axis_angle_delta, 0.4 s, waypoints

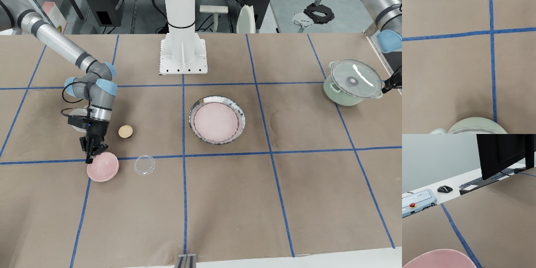R 621 -385 69, 84 -30 -46, -43 -88 -20, 4. L 446 834 234, -6 9 -99, -6 -99 -9, 87. Camera 857 24 807, -41 6 -91, 6 100 3

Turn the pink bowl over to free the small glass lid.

right position: 0.0 -0.1 -0.2; rotation: 0.80 -0.34 -0.49 0.3; gripper: 0.3
left gripper: 8.7
